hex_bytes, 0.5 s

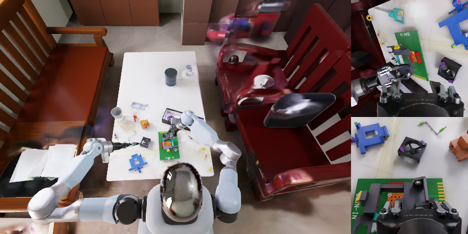R -36 1298 636, -47 88 -6, -10 1 99, 46. L -249 1172 516, 71 60 38, -69 69 19, 62. Camera 1383, 2 85 53, 100 -2 0

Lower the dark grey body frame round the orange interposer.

7ED82989380D7EB7F1FE0800800800800800800655
